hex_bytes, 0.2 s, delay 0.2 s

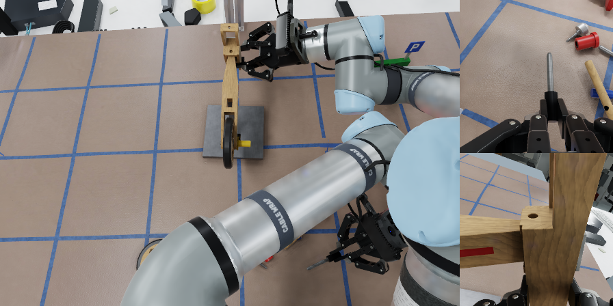R -12 602 530, -90 39 21, 6 -36 93, 38. L 199 722 71, -59 76 -26, -40 0 92, 14. Camera 801, -5 91 41, 100 6 0

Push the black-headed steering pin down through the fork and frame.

8007F37FF800800800FFF800800800800800800FF5
